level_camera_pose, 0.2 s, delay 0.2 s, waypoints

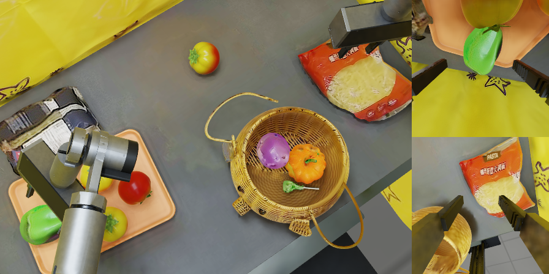R 293 934 415, -5 100 4, 98 4 19, 49. L -314 1017 109, -40 89 -23, 66 10 -74, 91. Camera 1116, 0 97 25, 100 0 0
R573734354495600504598504519049 L421754277460589477566510426091

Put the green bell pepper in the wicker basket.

R574734354495600504598504519050 L420759276460589479557506418092
